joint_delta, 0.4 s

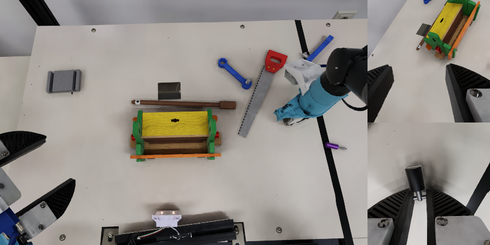R joints -7 105 -64 0 53 -23, 324 -318 13, 1 -1 -100, 29 -96 1, 15. L joints -6 36 -40 -29 57 68, 186 168 225, 60 -48 -64, -78 -50 -36, 66. Camera 105 -31 619, 34 -1 -94, -3 -100 0

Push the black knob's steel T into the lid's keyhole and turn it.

R501483488499539500485 L495568457466504462498
